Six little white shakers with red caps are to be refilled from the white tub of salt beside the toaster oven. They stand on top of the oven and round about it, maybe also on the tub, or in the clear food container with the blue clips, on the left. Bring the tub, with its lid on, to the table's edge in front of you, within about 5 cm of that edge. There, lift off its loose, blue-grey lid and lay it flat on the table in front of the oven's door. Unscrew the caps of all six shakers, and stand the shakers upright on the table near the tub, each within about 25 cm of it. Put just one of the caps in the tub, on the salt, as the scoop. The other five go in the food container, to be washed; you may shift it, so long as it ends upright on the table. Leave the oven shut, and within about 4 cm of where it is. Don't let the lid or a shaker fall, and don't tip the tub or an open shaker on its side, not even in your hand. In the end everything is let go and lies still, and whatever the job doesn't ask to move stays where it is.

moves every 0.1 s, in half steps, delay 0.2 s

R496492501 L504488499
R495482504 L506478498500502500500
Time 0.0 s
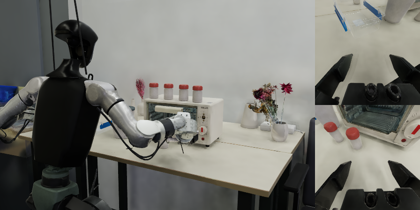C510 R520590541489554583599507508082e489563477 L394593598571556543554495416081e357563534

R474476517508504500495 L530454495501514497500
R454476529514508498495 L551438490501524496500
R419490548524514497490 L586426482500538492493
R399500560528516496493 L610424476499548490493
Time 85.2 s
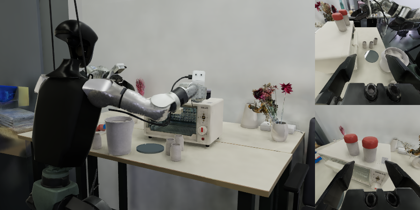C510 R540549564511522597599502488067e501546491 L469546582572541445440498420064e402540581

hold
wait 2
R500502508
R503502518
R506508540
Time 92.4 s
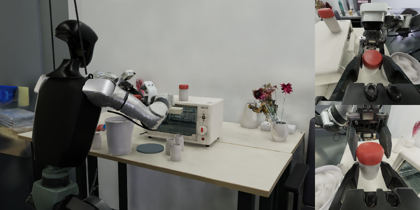C510 R476561578427521565567502575041e497556505 L480553574573541446441499419042e407545579

R505496503502546499490 L501494504497454499490
R505494503502548499490 L501492504499450498490
R504494501502550499490 L499492503499450498490
R504494501500550500490 L499492503500450500490
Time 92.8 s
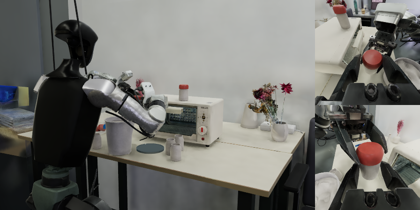C510 R477562579445522581583502556041e496559499 L481553575584542465462499407042e404548579

R502496499500548500490 L496494501498452501490
R502498499500544500490 L494496502498456501490
R499502498500536500490 L493498498498464501490
R501504496500530500490 L496498499500470500490
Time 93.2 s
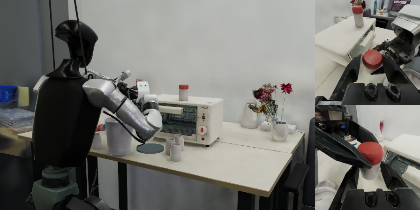C510 R478561579471522593596502529041e493563496 L481552576591541493492500400042e405553577

R499506496498518501490 L495490497498484501490
R499506496498508501490 L495482497e500482508
R499508496 L497476497e491468518
R499508498 L499476496
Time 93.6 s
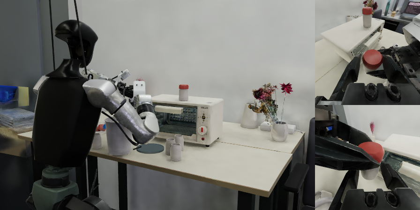C510 R478560579486521597599501514041e491566496 L481550576591541508508500400042e409556575

R499508498 L503486495
R497508499 L499494498
R497508499
R497506499
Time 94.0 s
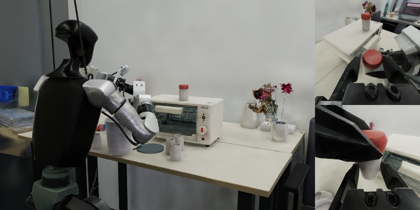C510 R478560579487521597599501513041e491566496 L481547575591541507508499400042e409552577

R497506499 L499500504
hold
hold
hold
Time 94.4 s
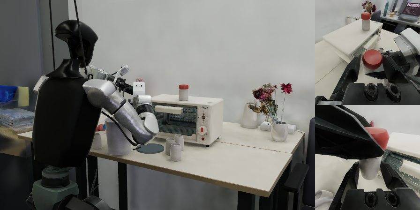C510 R478561579487522597599502513041e491566496 L481547575591541506507499400042e409552577

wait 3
R510502491 L492500509500498500490
R518504484 L482500516501494502490
R539508457500504500490 L459514542497480503490
R556508437502506499490 L443526560494468506490e439506504
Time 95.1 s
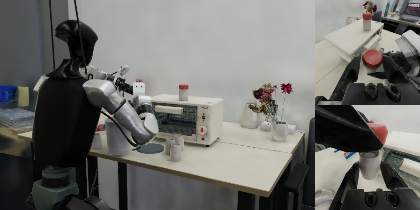C510 R478562578487523596599502513041e491566494 L480547577591542508509499400042e408552577

R568516408503508497490 L424542586492450507490e427514500
R570514395508510498490 L421550596490438507490
R556524389509512495490 L419560598488434508490
R540530393510514493490 L415556610490428507490
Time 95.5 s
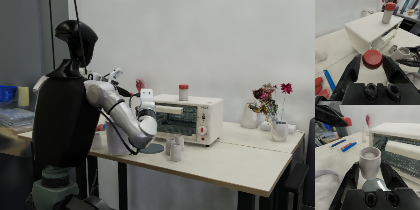C510 R487569565491526596600505508041e487564479 L469553590584547528533497406042e398554577

R509554407510514491490 L412560615490426507490
R488574422508514491490 L409562618490424509490
R475590445504510492490 L406562621493422511490
R465598461 L406564621491422511490
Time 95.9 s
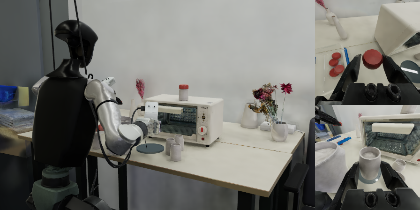C510 R493578546501523597600504498041e474563462 L455565608563555555569494428042e391559574

R470584478 L408570616491426511490
R477570486498498501490 L408574614491428511490
R487546491 L426576598495442510490
R490528495 L442580583497456509490
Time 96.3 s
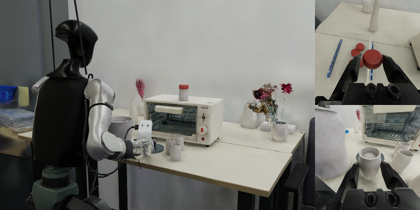C510 R489594540506521598600501494041e462567461 L437578631525563573596496471042e392561573

R492514494 L465576557500476506490
R492508496 L483568539502488506490
R493504498 L494546521503496503490
R493504498 L500526513
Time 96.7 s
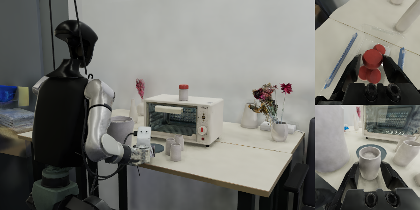C510 R489596539506521598600501494041e461569462 L430591641508566574600498490042e397560574

R493504498 L502506506
R493504498 L505498503505504503490
R495504497 L507494502505504503490
R497502499 L507494502
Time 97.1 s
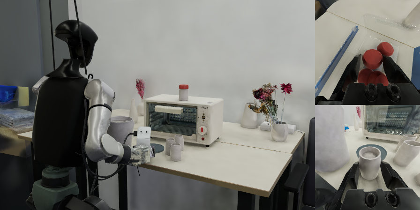C510 R488597539505521598600501494041e461569462 L429596643506567574600499493042e399561574

L505494503
L505494503
L505494503
L504494501
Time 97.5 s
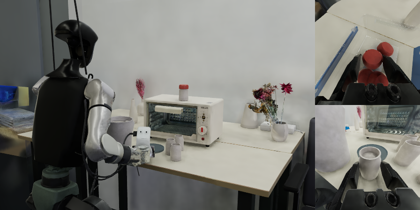C510 R488597539505521598600501495041e461569462 L429596643506566575600500492042e399561574

L503496501
L503496501
hold
hold
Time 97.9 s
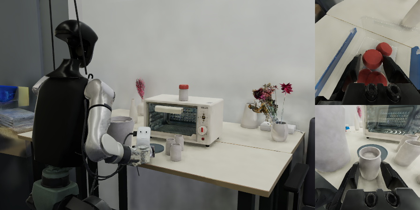C510 R488597539505521598600501495041e461569462 L430596643507565576600500491042e399561574

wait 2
R500500500500500500532 L498500501500500500514
R500500500500500500532 L498500501500500500509
R500500500500500500522 L498500501500500500506
hold
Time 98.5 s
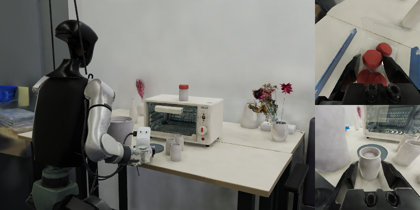C510 R488597539505521598600501495058e461569462 L430595643507565576600500491048e399561574

hold
hold
hold
hold
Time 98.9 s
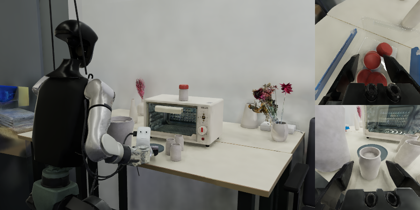C510 R488597539505521598600501495071e461568462 L430595643507565576600500491051e398561574

hold
R498496494 L501490496
R498494488 L500480492
R499478475 L504454480499504498500
R501464464 L508438470499510496500
R508440466501504497500 L524426455500530494500
R516424476501506497500 L536424441500546492500
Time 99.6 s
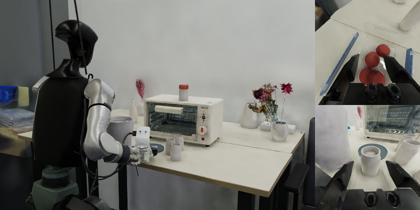C510 R487595535504522597600502495071e460565459 L430589641508564576599501489051e395560574

R535412510502512499500 L553432427501566489506
R550406539502518499500 L564438417502580487506
R566408572502524499500 L569446412504588484508
R575412588500528500500 L568446410504590484505
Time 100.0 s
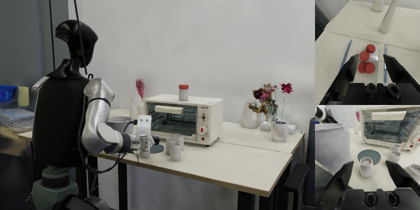C510 R491583534508522597600501491071e463560456 L435578632531563572593497463054e389558574

R581420594499530503495 L568448408502590485505
R583426592495532504495 L563450412502590487500
R587430590493534504500 L561448412504590486500
R589436590492534507500 L557448415506588486500
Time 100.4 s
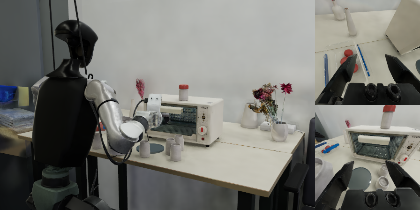C510 R504564553524518595597500476067e481561468 L448567615572556540553491416062e382551575

R582448581492532507500 L557448415504586486500
R577454574492530507500 L555450420504584486500
R562470552493524504500 L551452421505584488500
R548480533494518502500 L549456422505586488500
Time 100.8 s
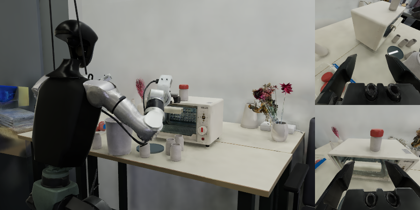C510 R517551570538520590592501461067e495558488 L458556600588548497501492400062e385545578

R529494514496510501500 L545458429503578489500
R518490505500506500500 L539464438503570491500
R513488500 L527474458502550493500
R511482501503504497500 L517480474500534494500
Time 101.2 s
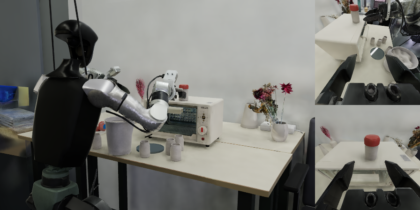C510 R521550575543524587590501456067e498555496 L466549587581543460457497410062e394541580

R511482501503504497500 L506490492499516496500
R509482501505504496500 L504492499499506496500
R508486500 L503492501
R508488498 L504490499
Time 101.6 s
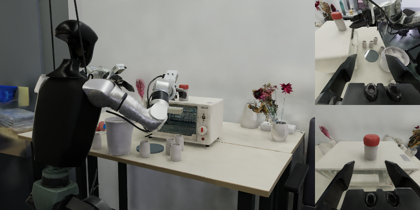C510 R522550575543524587589501455067e498555496 L469547583572542445440499420062e402539581

R504490499 L504490499
R502494499 L504490499
L502492499
L503494501
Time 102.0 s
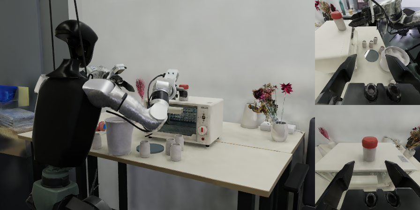C510 R522549575545523586589501454067e498555496 L469547582572542445440499420062e402539581

L500496500
hold
hold
hold
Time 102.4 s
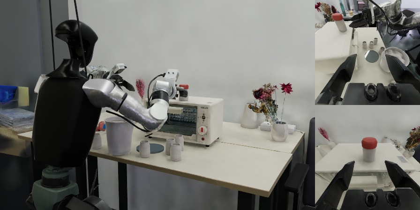C510 R523548575545522586589501454067e498555496 L469546582573541445440499420062e402539581

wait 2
R505502509
R509504516
R519508536
R526516549
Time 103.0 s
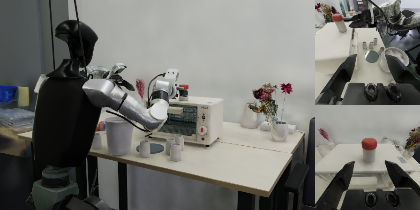C510 R523547576545521587588501453067e498555498 L469546582572541445440499420062e402539581

R532520555
R532524551
R524520537
R516516524
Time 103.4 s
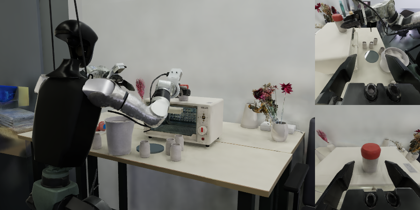C510 R527548583545521587589501454067e498554504 L469546582572541445440499420062e402539581

R505512511
R500506506
R497502503498498501463
R497502503498498501463
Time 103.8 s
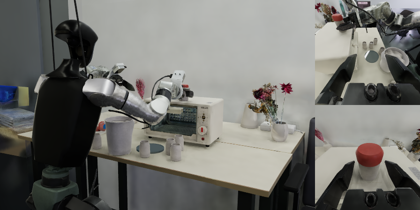C510 R530550587546522586588501453067e498553508 L469546582572541445440499420062e402539581

R497502503498498501477
R497500503498498501490
R497500503500498500490
R496502501500498500490
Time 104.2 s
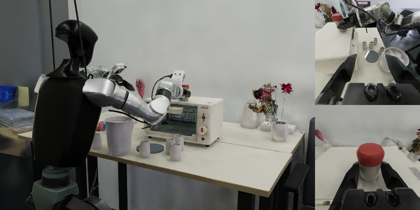C510 R530551587546523586588501453041e498552508 L469546582572541445440499420062e402539581

hold
hold
R494492495500498500490
R489486493500494500490
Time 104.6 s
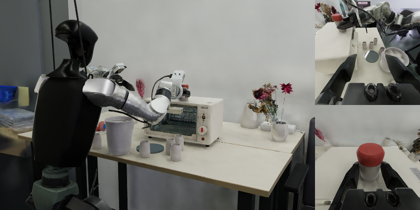C510 R530551588545523586589501454041e498552508 L469546582572541445440499420062e402539581

R466476479501476502490
R446470468501458502490
R411476456503434501490
R385484454505416503490
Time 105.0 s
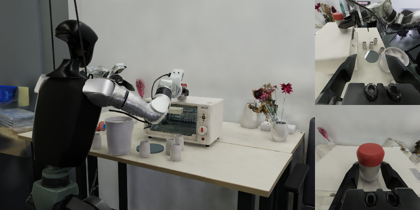C510 R526548584535524591593499464041e499551503 L469546582572541445440499420062e402539581

R366494453509410503490
R357492458516408504490
R354510474516410504490
R362526486513412500490
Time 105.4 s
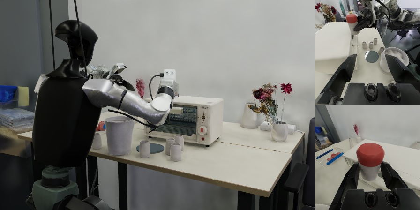C510 R507549577492524597600502508041e500550494 L469546582572541445440499420062e402539581

R383552507503418497490
R403566519496422495490
R438560521494442494490
R462554514490460495490
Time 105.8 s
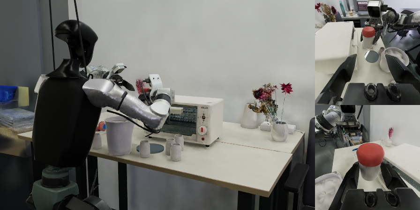C510 R483553576442516580581502559041e499553496 L469546582572541445440499420062e402539581

R487532506492482496490
R497514503497494499490
hold
R501496502
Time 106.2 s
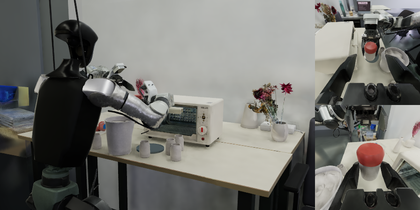C510 R476561578426522563565503576041e497555506 L469546582572541445440499420062e402539581

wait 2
L507504496
L515508489
L530520476
L542528466
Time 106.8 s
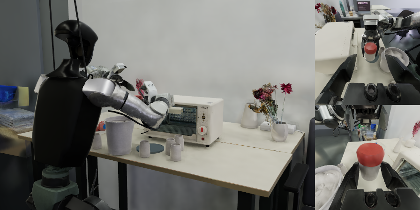C510 R476561578426521563565502576041e497555506 L470546582573541445439499420062e403540581

L545532463
L544530466
L530524476
L520518483
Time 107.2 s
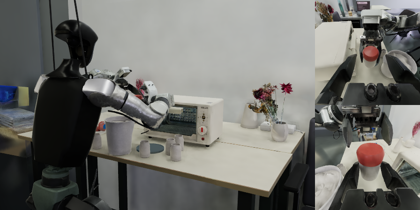C510 R476561578426521564565502576041e497555506 L477550576572540444439499421062e405542580

L509510495
L505506496
L502504499501500502467
L502504499501500502467
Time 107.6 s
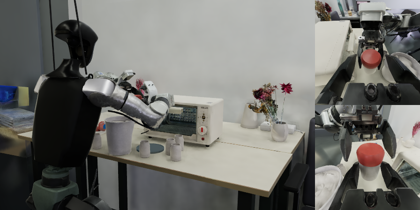C510 R476561578426521564565502576041e497555506 L480553574573540444439499421062e407544580

L502504499501500502479
L501504497501500502489
L501502497501500502489
L501502497501500502489
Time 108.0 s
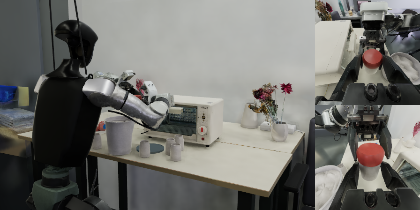C510 R475561578425521563565502576041e497555506 L480553574573540445440499420042e408544580

hold
hold
R503500501500510500490 L499500498500492500490
R503500501500518500490 L500500500500482500490
R503496501500530500490 L500498500498470501490
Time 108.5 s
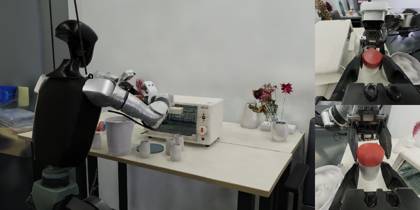C510 R476561578426521564566503575041e497555505 L480553574574541446441500419042e407544580

R505494503501538497490 L501496502497464499490
R505494503501544497490 L500494500497456499490
R505494503501548497490 L501492502497452499490
R503492501502548499490 L498490501497450499490
